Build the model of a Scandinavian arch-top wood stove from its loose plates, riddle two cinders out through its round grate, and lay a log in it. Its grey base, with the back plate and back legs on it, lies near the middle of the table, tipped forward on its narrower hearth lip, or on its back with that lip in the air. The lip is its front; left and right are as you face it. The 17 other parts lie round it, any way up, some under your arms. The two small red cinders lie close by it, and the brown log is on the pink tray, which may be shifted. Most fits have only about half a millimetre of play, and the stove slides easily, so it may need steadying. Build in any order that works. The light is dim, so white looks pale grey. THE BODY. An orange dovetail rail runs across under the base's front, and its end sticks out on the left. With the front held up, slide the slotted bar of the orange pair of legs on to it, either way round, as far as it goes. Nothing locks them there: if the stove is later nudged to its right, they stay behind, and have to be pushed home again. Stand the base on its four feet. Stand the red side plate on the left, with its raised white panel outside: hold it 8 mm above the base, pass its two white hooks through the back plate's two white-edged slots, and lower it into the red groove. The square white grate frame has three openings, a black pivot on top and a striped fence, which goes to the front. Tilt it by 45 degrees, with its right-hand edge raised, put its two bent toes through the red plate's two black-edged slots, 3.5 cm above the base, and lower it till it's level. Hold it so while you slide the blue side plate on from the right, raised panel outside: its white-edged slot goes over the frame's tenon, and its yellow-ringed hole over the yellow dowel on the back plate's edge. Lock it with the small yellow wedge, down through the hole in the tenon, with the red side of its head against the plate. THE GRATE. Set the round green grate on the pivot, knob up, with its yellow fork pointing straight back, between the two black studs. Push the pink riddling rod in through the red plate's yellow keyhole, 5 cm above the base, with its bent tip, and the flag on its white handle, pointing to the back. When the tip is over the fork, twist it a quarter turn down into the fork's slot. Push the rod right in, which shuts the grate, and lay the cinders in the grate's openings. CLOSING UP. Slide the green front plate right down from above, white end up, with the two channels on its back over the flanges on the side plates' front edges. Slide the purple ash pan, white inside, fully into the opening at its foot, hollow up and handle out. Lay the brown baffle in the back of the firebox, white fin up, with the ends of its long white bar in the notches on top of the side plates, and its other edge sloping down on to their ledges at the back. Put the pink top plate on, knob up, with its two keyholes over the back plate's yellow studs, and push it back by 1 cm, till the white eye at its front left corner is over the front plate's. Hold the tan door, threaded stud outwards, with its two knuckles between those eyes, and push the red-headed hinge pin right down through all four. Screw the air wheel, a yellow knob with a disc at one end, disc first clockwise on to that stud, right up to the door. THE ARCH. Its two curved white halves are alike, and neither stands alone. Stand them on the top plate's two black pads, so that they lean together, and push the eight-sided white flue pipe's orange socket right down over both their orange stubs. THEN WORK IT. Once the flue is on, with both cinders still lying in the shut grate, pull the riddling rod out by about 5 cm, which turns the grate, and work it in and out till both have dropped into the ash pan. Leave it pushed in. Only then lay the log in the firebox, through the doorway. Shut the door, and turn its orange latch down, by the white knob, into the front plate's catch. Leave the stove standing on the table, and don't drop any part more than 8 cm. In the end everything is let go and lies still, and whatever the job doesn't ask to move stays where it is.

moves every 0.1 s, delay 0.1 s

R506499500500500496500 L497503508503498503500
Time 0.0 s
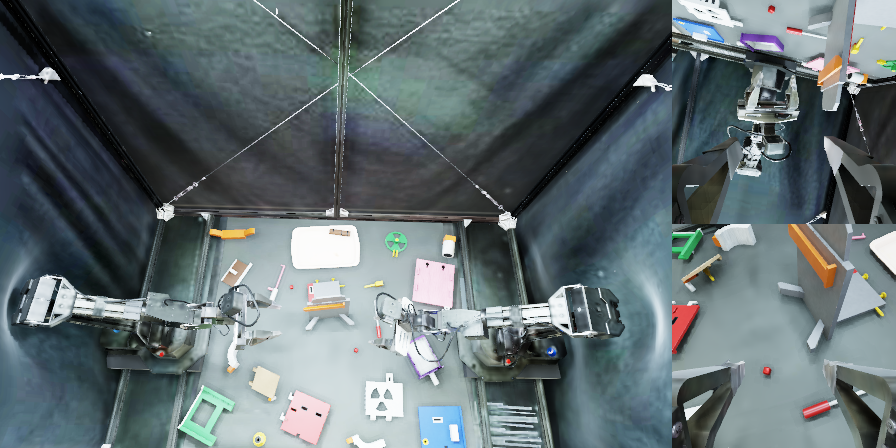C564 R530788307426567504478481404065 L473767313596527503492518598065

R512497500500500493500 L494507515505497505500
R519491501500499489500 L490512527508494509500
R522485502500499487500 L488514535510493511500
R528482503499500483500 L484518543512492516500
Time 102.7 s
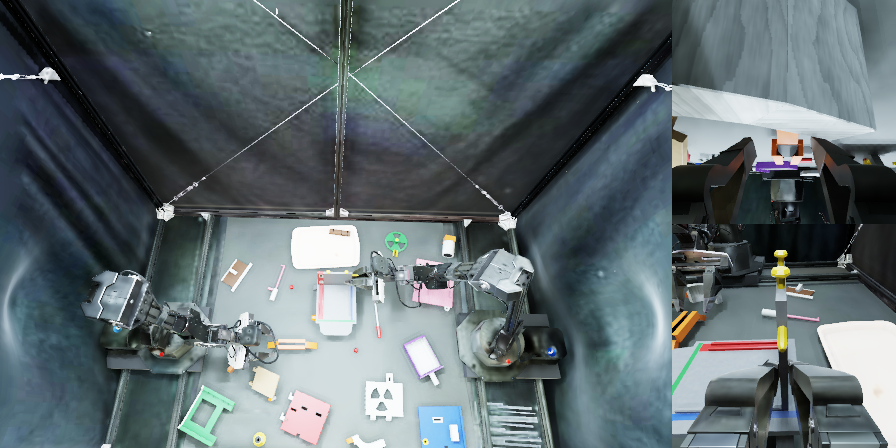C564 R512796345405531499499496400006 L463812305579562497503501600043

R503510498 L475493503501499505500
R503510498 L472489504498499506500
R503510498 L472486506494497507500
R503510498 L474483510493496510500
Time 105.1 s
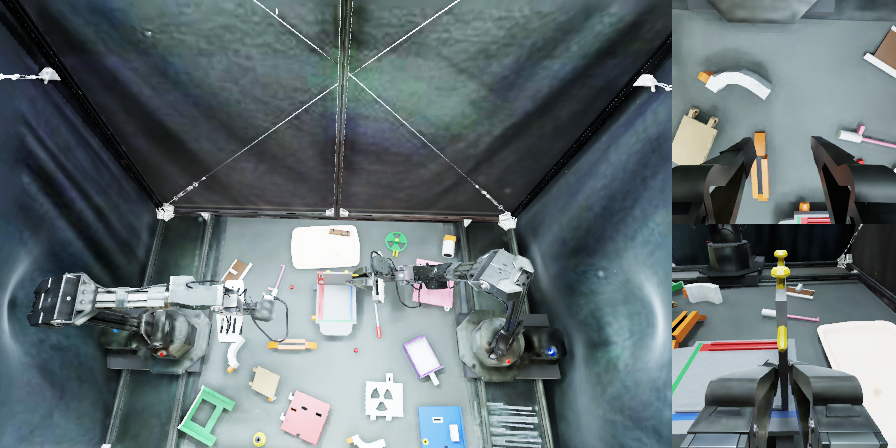C564 R512796345405531499499496400006 L440778316501600499503501600043

R503510498 L502505497498501503500
R503510498 L502506497498501503500
R503510498 L502506497499500503500
R503510498 L502506497499500503500
R503510498 L502505497499501503500
R503509498 L502506497498501503500
R503510498 L502506497498501503500
R503510498 L502506497499500503500
R503510498 L502506497499501503500
R503510498 L503508496498500499500
R503510498 L504511496497500495500
R503510498 L504515494496499490500
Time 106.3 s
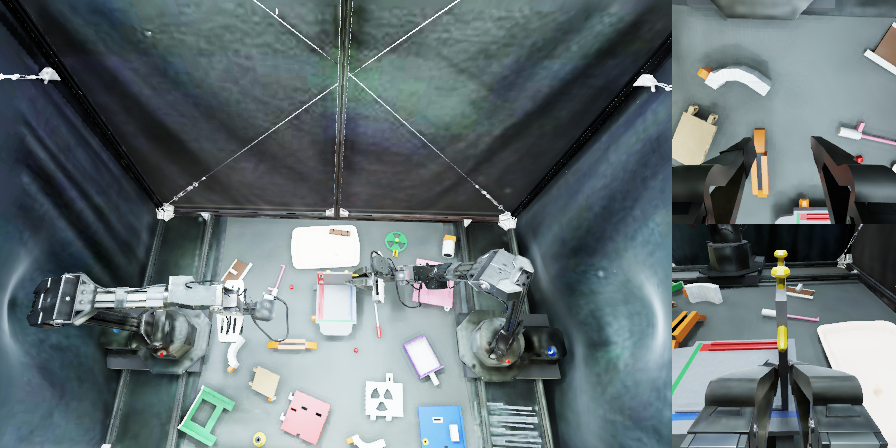C564 R512796345405531499499496400006 L441778315505600499503501600043

R503510498 L504519494495498487500
R503510498 L505523493495497483500
R503510498 L507526493495497480500
R503510498 L508528491495497478500
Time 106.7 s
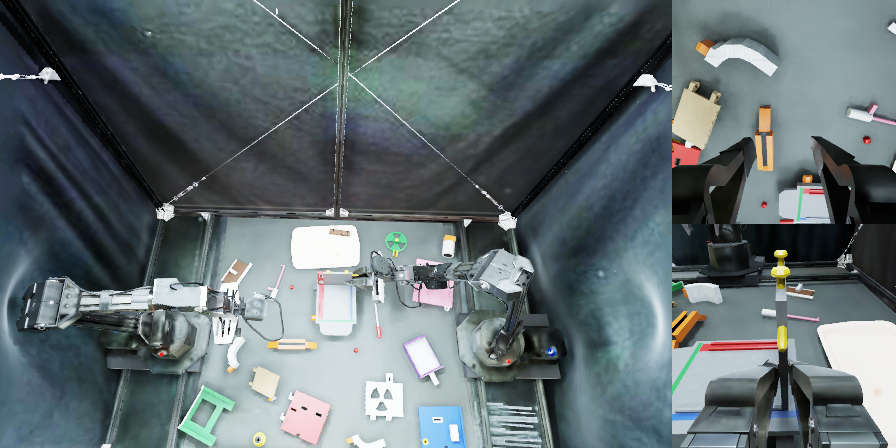C564 R512796345405531499499496400006 L443782313527596496501504600043

R503510498 L508530492495496478500
R503510498 L509532491496496477500
R503509498 L509534491496496477500
R503510498 L510538489498498479500
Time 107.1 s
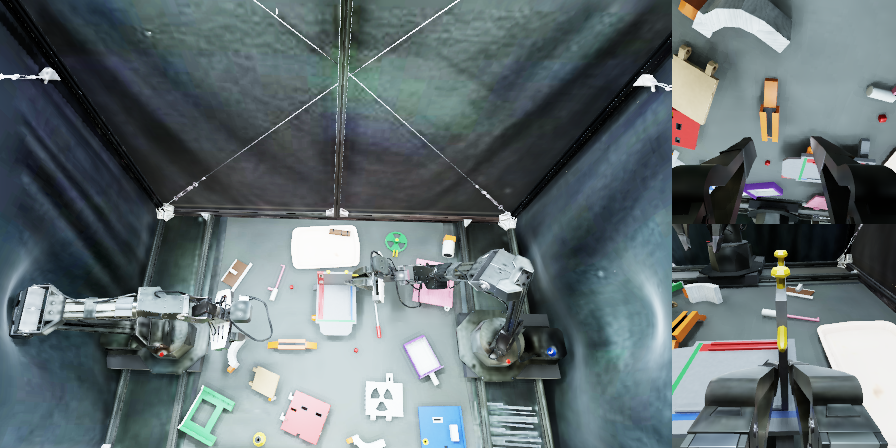C564 R512796345405531499499496400006 L448790311560580494498508600043

R503510498 L511542486499500482500
R503509498 L508540487501501489500
R503510498 L505537490503501495500
R503510498 L501533494505501499500
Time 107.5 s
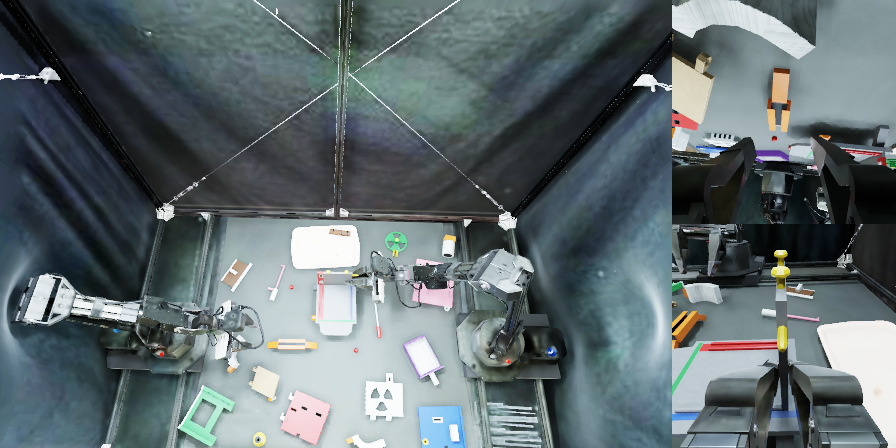C564 R512796345405531499499496400006 L454798307575566494500508600043

R503509498 L500530495506502501500
R503510498 L498526497506501503500
R503509498 L496522499506501503500
R503510498 L494518501504500504500
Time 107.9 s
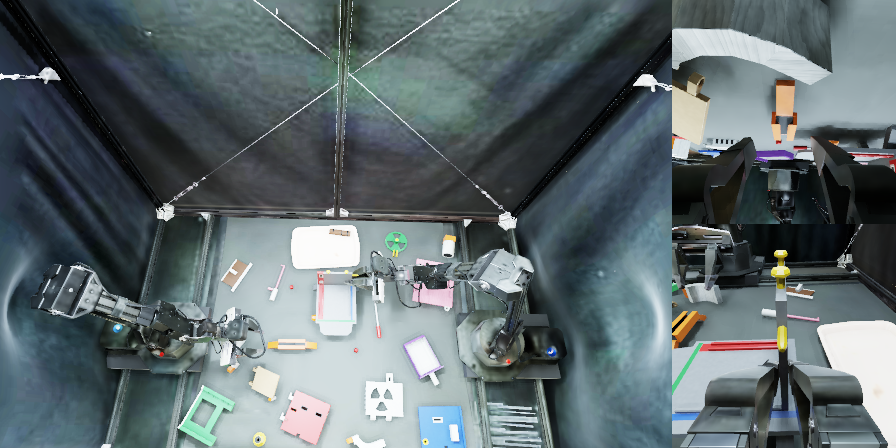C564 R512796345405531499499496400006 L456804305578562496503503600043

R503510498 L492515502502500505500
R503510498 L491514503502500505500
R503510498 L491514503502500505500
R503510498 L492513503501499505500
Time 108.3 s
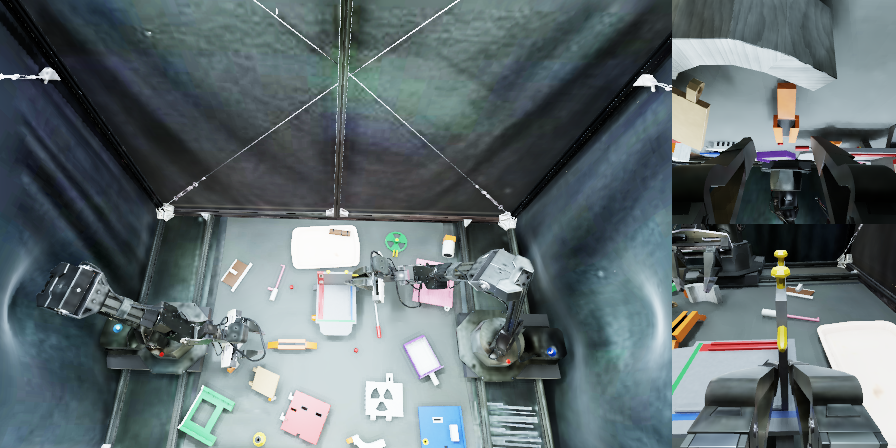C564 R512796345405531499499496400006 L457805305579562497503501600043

R503510498 L491514503501499505500
R503510498 L491513503501499505500
R503509498 L492513503501499505500
R503510498 L492513502501500505500
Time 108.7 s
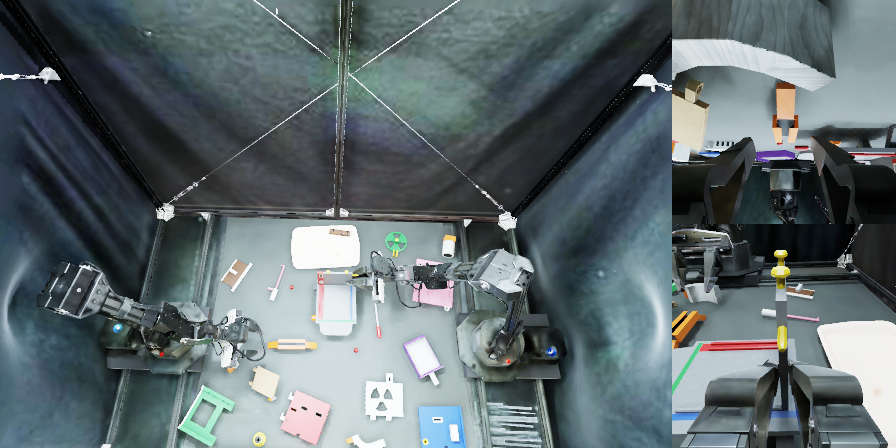C564 R512796345405531499499496400006 L457805305579562497503501600043

R503510498 L492513502501500505500
R503510498 L492513503501499505500
R503510498 L491513503501499505500
R503510497 L491513503501499505500
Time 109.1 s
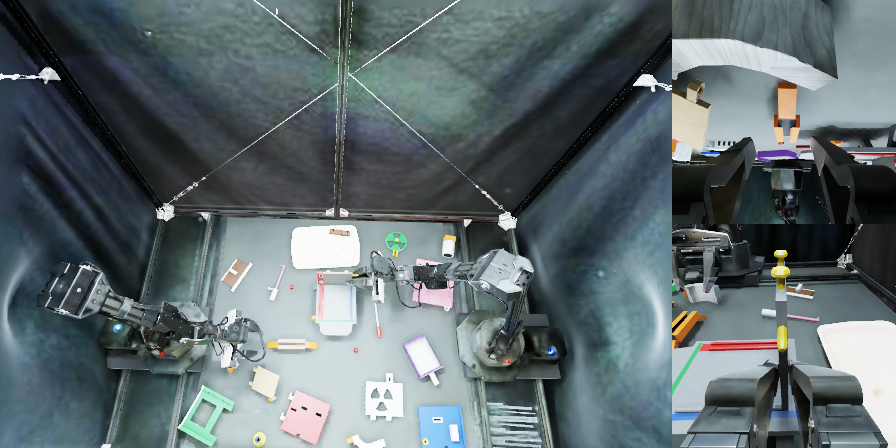C564 R512796345405531499499496400006 L457805305579562497504501600043

R503510497 L492513503501499505500
R503510498 L491514503502499505500
R503509498 L492513503502500505500
R503510498 L492513502502500505500
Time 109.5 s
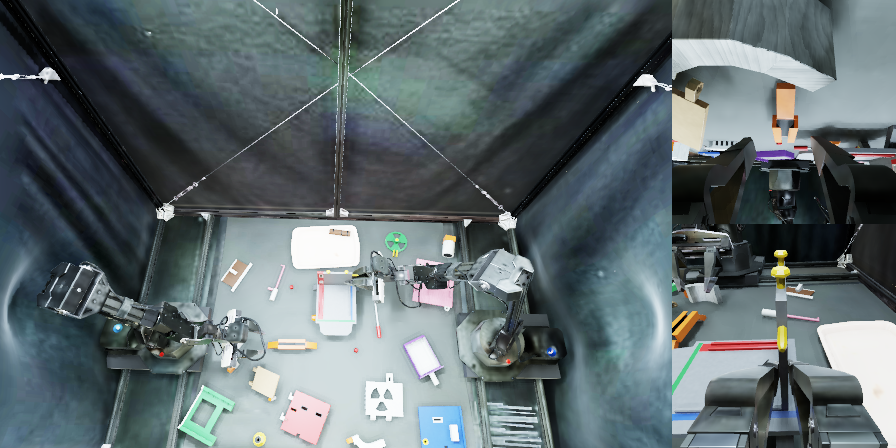C564 R512796345405531499499496400006 L457805305579562497503501600043

R503509498 L491513503501500505500
R503510498 L492513503501500505500
R503510498 L491514503501499506500
R503510498 L491513504501499506500
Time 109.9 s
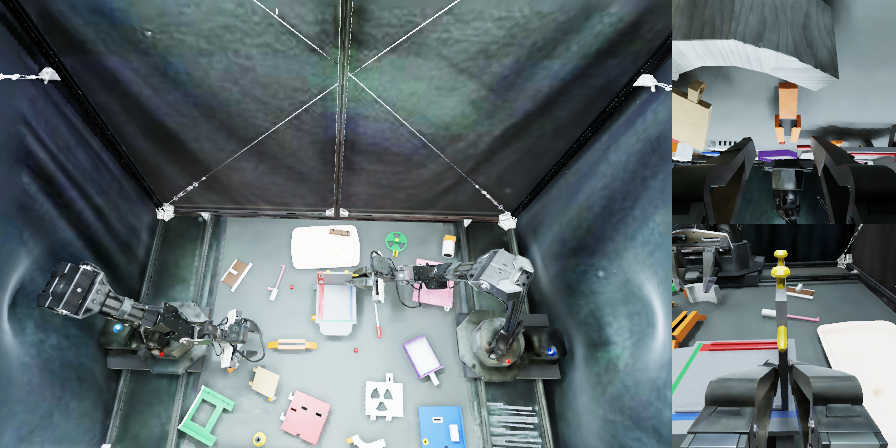C564 R512796345405531499499496400006 L457805304579562497504501600043

R503510498 L491513503501499505500
R503510498 L492512503501499505500
R503510498 L493512503501499504500
R503510498 L493512503502499505500
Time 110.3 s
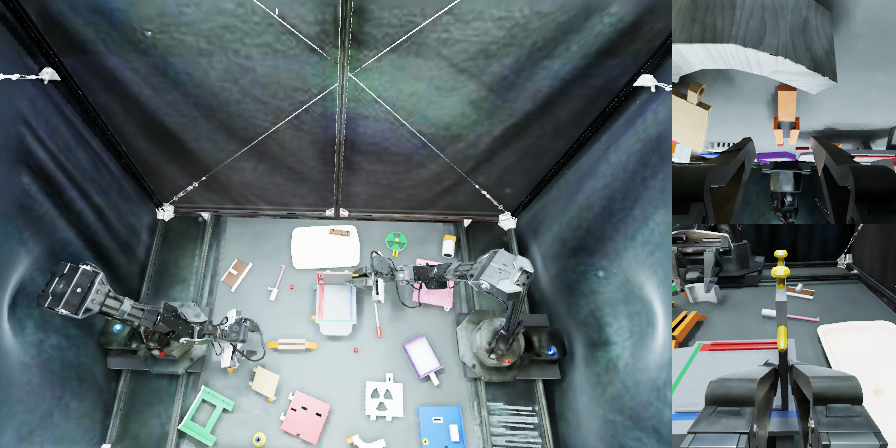C564 R512796345405531499499496400006 L456805305578562497503501600043

R503510498 L493512503502499505500
R503510498 L492513503501500505500
R503510498 L493512502501500504500
R503510498 L492512503501500505500
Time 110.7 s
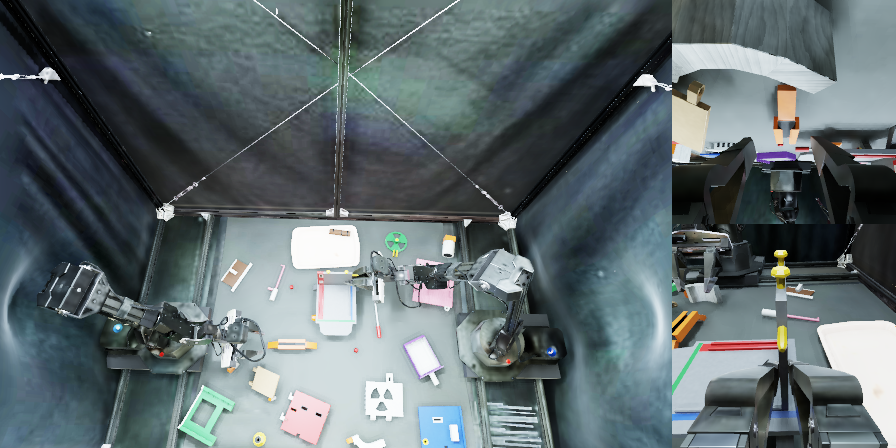C564 R512796345405531499499496400006 L457805304578562497504501600043

R503510498 L492513504501499505500
R503510498 L492513504501499505500
R503509498 L493512504501499505500
R503510498 L493512504501498505500
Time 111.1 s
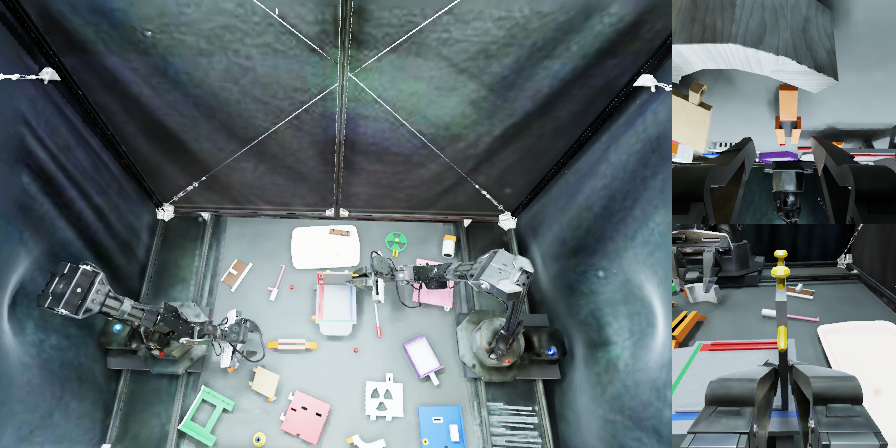C564 R512796345405531499499496400006 L456805304578562496505500600043

R503510498 L492513504501498505500
R503509498 L493512503501499504500
R503510498 L493511502501500504500
R503510498 L492513503501499505500
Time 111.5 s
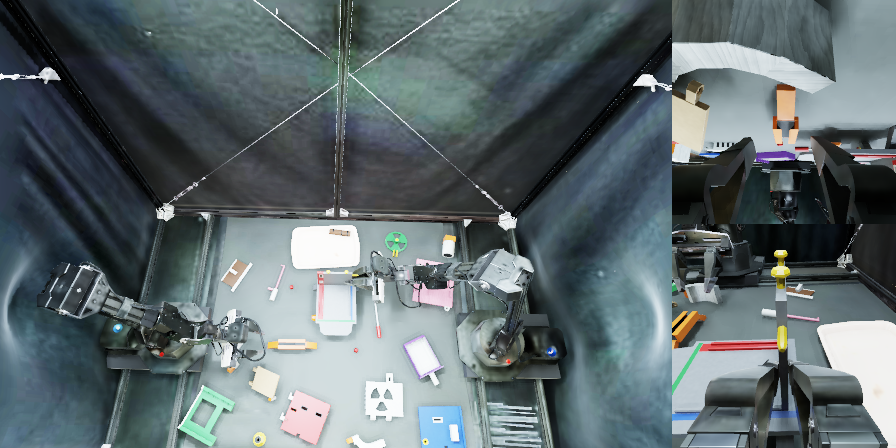C564 R512796345405531499499496400006 L457805305579562497504501600043

R503510498 L492512503501499505500
R503510498 L491514503501499506500
R503510498 L490517504502499507500
R503510498 L490515504502499506500
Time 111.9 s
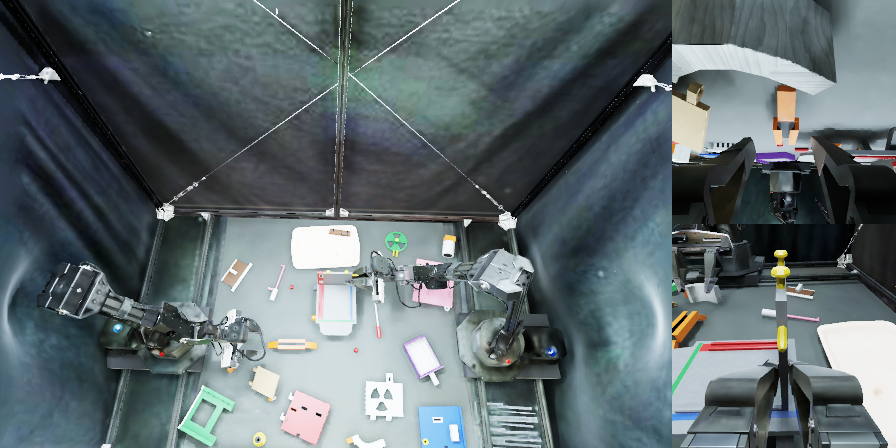C564 R512796345405531499499496400006 L456805305578563497503501600043

R503509498 L490515504502499506500
R503510498 L492513502502500505500
R503510498 L492513502502500505500
R503510498 L493511501501501504500
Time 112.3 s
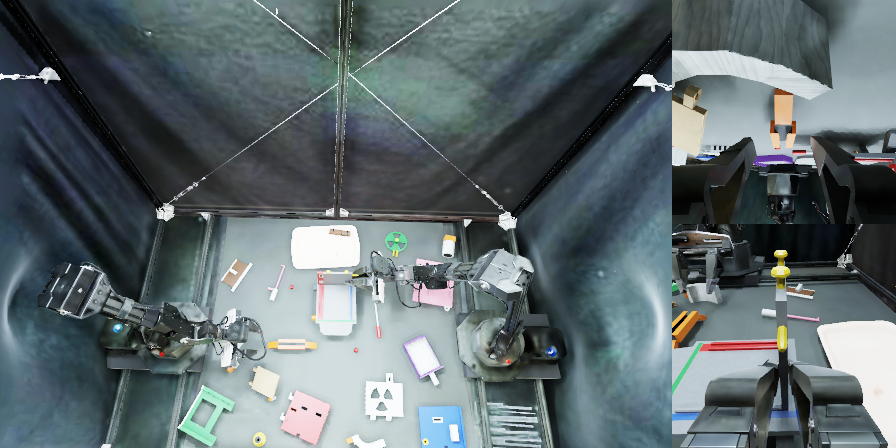C564 R512796345405531499499496400006 L456806305577563498502501600043

R503510498 L494509501501501503500
R503510498 L494509501501500503500
R503509498 L493511504501499504500
R503510498 L492511503501499504500
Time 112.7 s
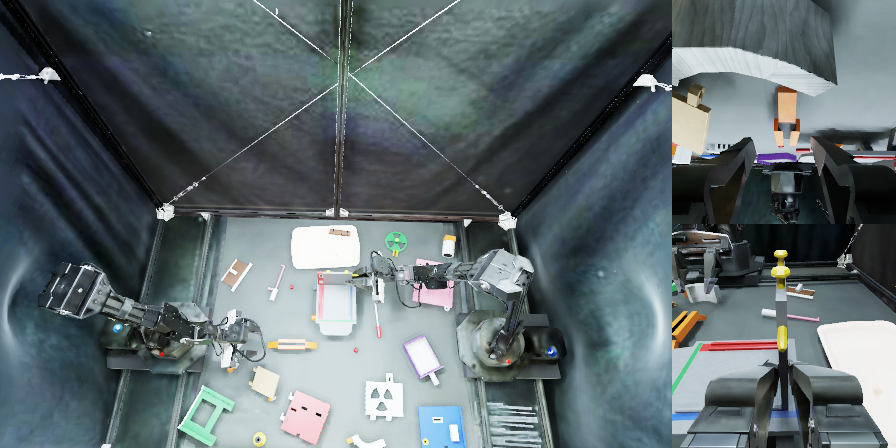C564 R512796345405531499499496400006 L456805304578562497504501600043

R503510498 L493511503501499504500
R503510498 L492512503501499505500
R503510498 L492512504501499505500
R503510498 L493511503501499505500
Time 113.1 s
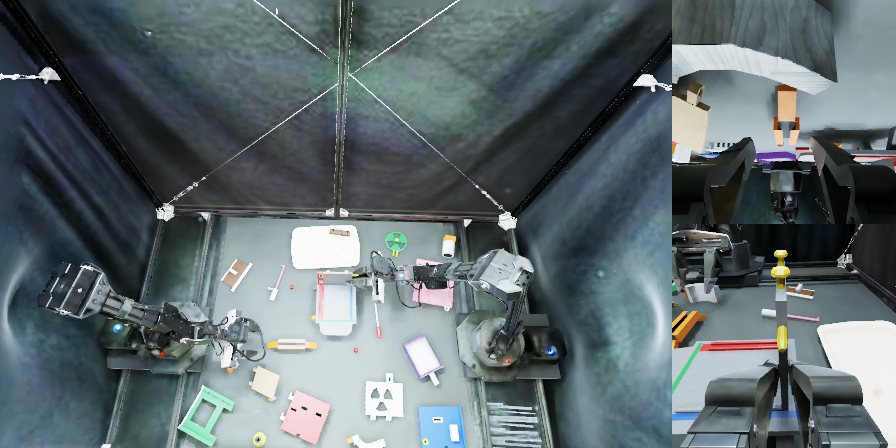C564 R512796345405531499499496400006 L456805304578562497503501600043

R503510498 L493512503501499505500
R503509498 L493511503502499504500
R503510498 L493511503502500504500
R503510498 L493511502502500504500
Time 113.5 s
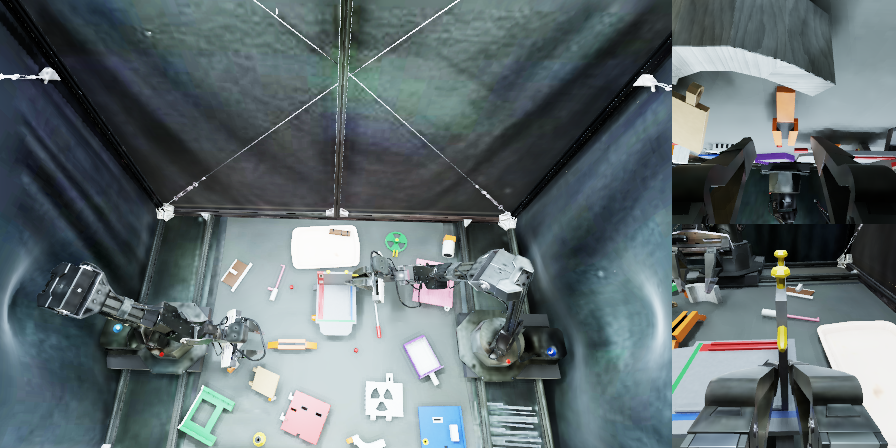C564 R512796345405531499499496400006 L456805305578562497503501600043

R503510498 L492512502501500505500
R503510498 L493512502501500505500
R503509498 L492512503501500505500
R503509498 L493512503501499504500
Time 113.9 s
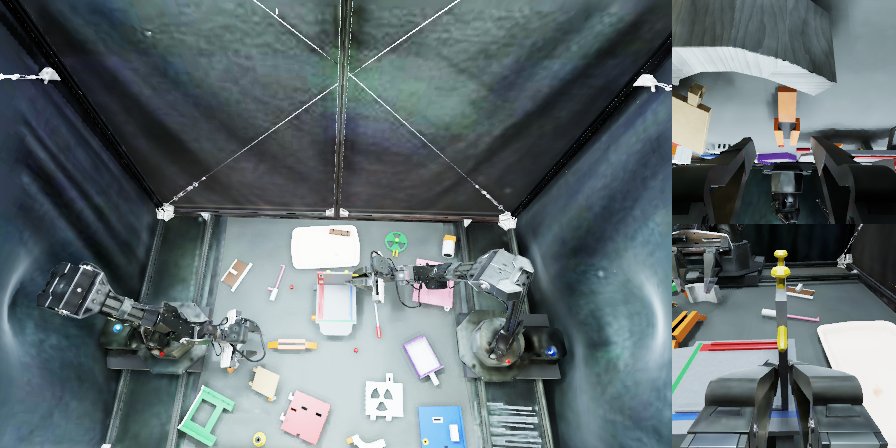C564 R512796345405531499499496400006 L456805304578563496504500600043

R503510498 L493511504501499504500
R503510498 L493511504501498504500
R503510498 L492512504501498505500
R503510498 L492512503501499505500
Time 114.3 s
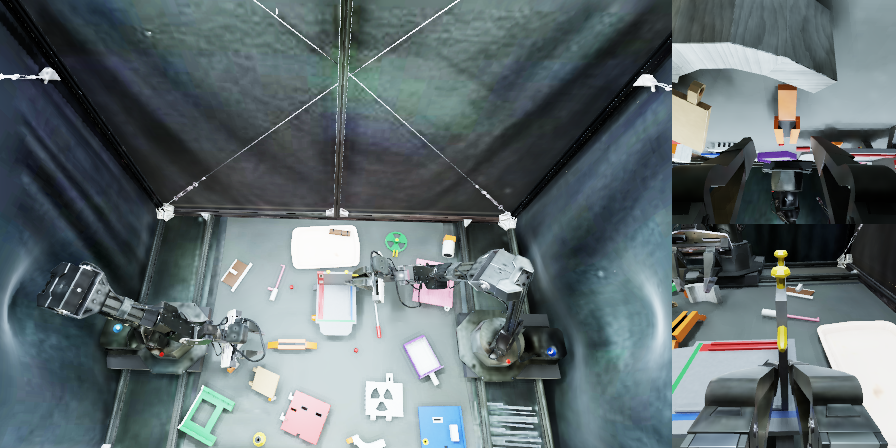C564 R512796345405531499499496400006 L456805305578562497503501600043

R503510498 L492513502501500505500
R503510498 L493512502501500505500
R503509498 L493512503501499504500
R503509498 L492512503501499505500
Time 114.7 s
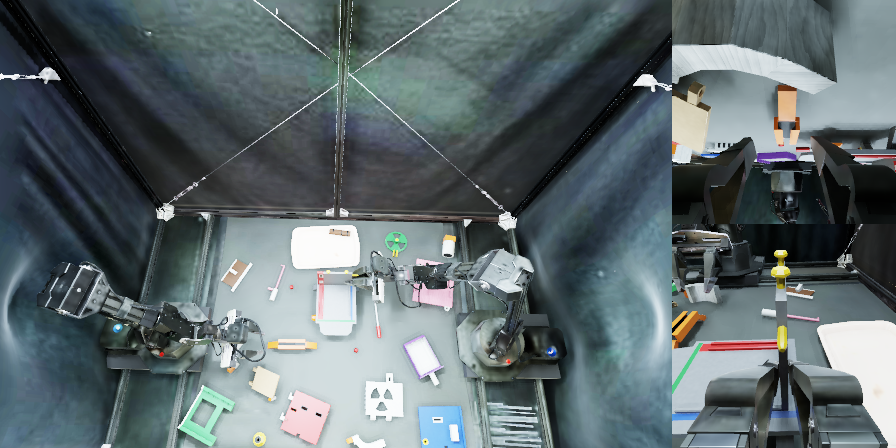C564 R512796345405531499499496400006 L456805305578562497504501600043

R503510498 L493512503501499505500
R503510498 L493512503501499505500
R503510498 L493512503502500505500
R503509498 L492512503501500505500
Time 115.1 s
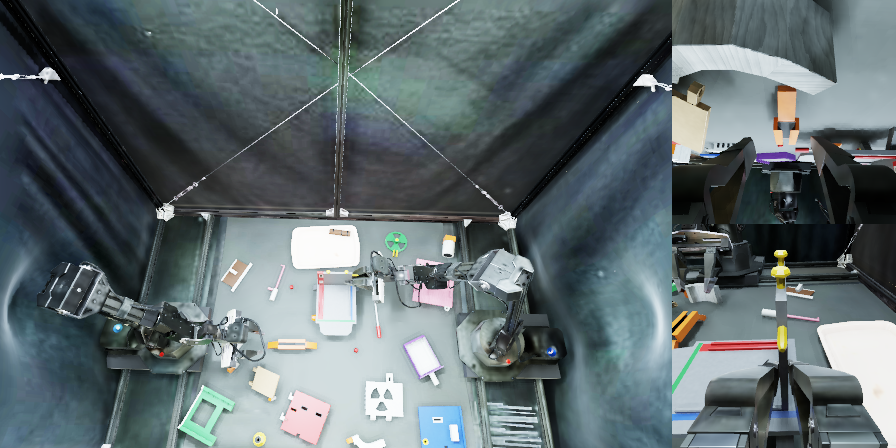C564 R512796345405531499499496400006 L456805305578562497503501600043

R503510498 L493512503501499504500
R503510498 L493512504501499504500
R503510498 L493512504501499504500
R503510498 L492513504501499505500
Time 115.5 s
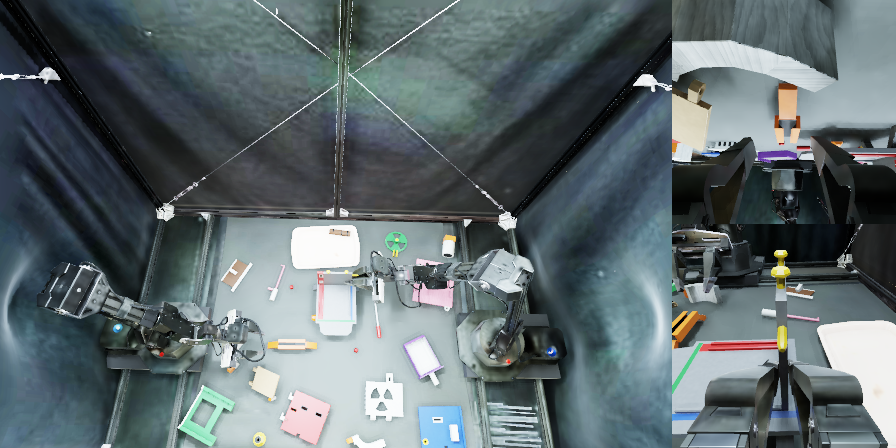C564 R512796345405531499499496400006 L457805304579562496504501600043

R503509498 L492513504501498505500
R503510498 L492513505501498505500
R503510498 L498518503502499505500
R503510498 L505523502502499504500
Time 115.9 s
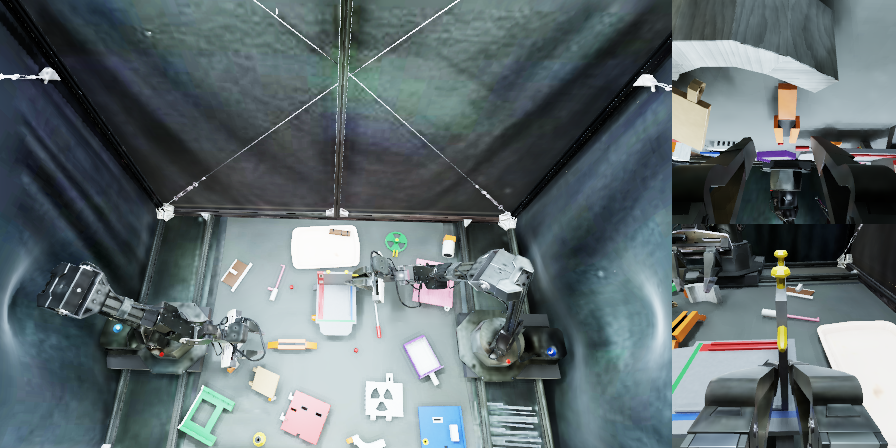C564 R512796345405531499499496400006 L457805305578562497503501600043

R503509498 L504519502501499503500
R503510498 L505517502
R503510498 L505518503501500503500
R503510498 L503516504501499503500
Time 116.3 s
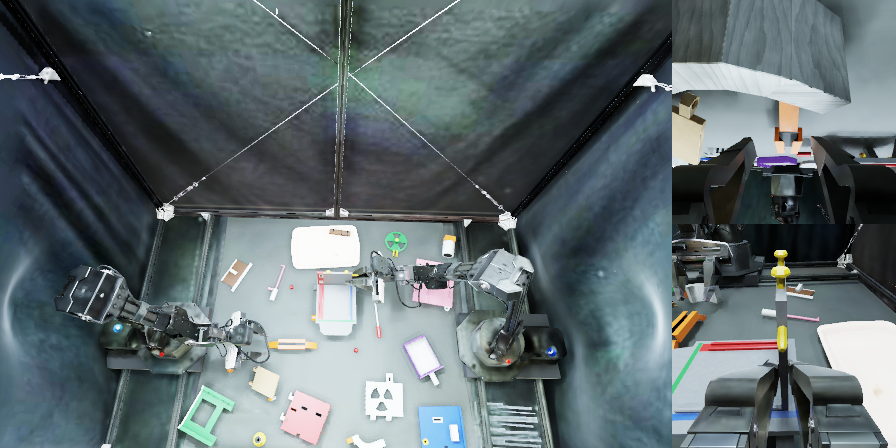C564 R512796345405531499499496400006 L459809304578562497504501600043

R503509498 L502515504501499503500
R503510498 L502515503501499503500
R503510498 L501513504501499503500
R503510498 L501512504500498503500
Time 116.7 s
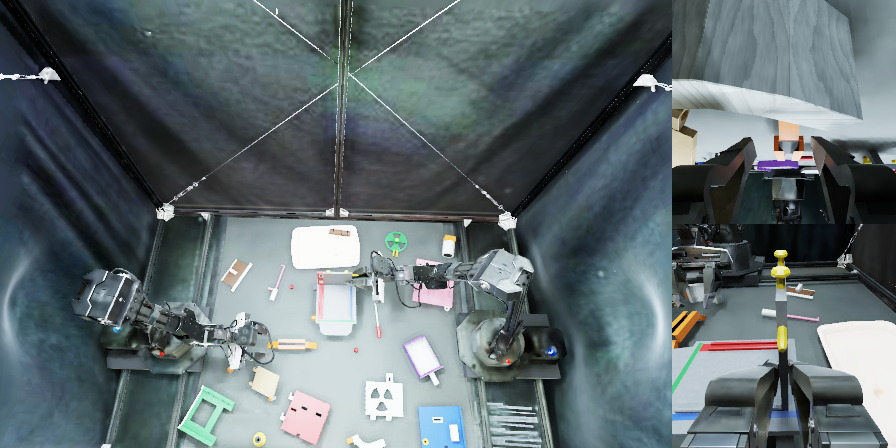C564 R512796345405531499499496400006 L462812304578562496505500600043

R503510498 L501513504500498504500
R503510498 L501514504501498504500
R503510498 L499512504501498503500
R503510498 L497510504501499503500
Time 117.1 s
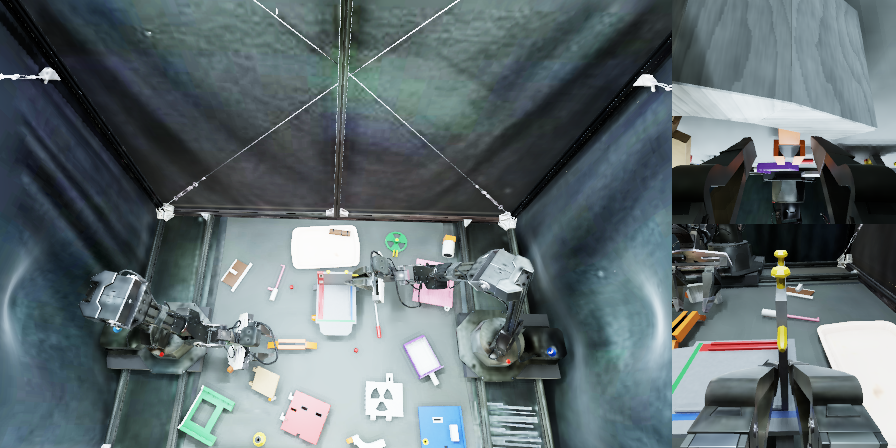C564 R512796345405531499499496400006 L463813304578563497504500600043

R503509498 L493510504501499504500
R503510498 L490512504501499504500
R503510498 L490511504501498504500
R503509498 L491511505500498504500
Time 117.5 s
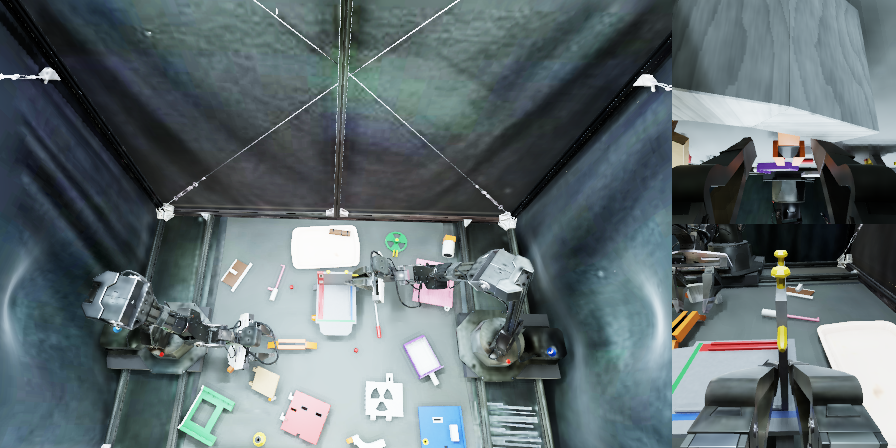C564 R512796345405531499499496400006 L464813304578562497504500600043

R503510498 L490512504500499505500
R503510498 L490512504501499505500
R503510498 L489512505501499505500
R503510498 L490511504501499505500
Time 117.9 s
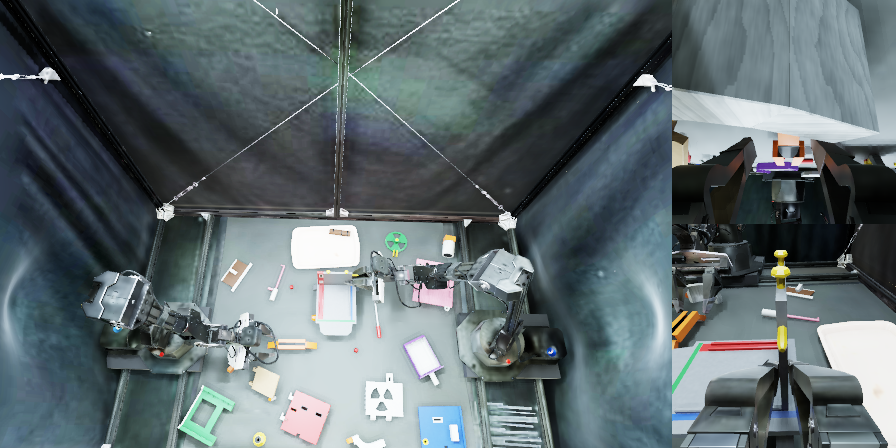C564 R512796345405531499499496400006 L464813304578562496504500600043

R503510498 L490511504501498504500
R503509498 L490511504501498504500
R503510498 L491511504501499504500
R503509498 L490512503501500505500
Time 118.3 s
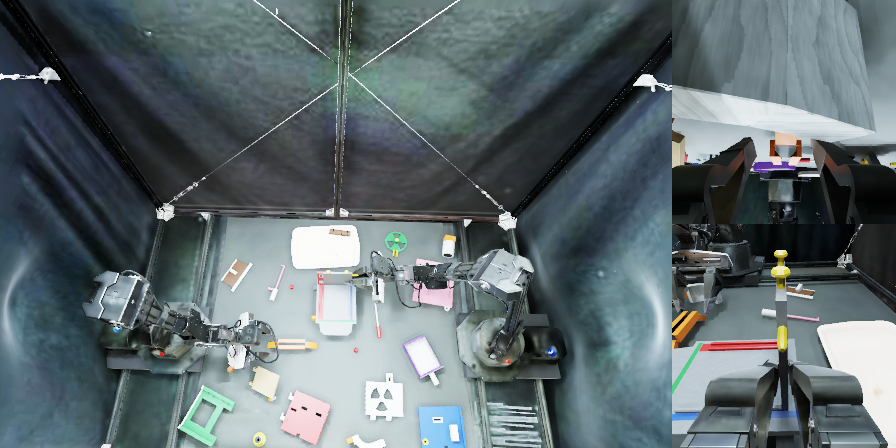C564 R512796345405531499499496400006 L464813305578562497503501600043

R503510498 L490512503501500505500
R503510498 L490512504501499505500
R503510498 L491511505501498504500
R503510498 L490511505501498504500
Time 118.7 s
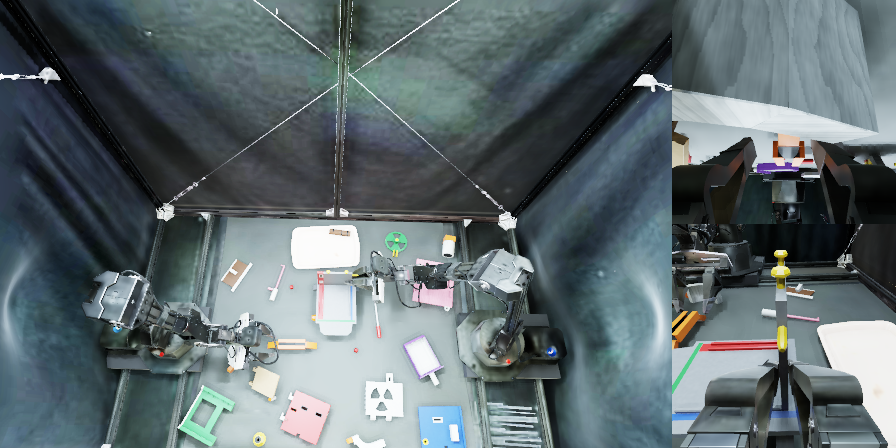C564 R512796345405531499499496400006 L464813304578563496504500600043

R503509498 L490511504501499504500
R503509498 L490512504501499505500
R503509498 L490512504501499505500
R503510498 L490511504501499505500
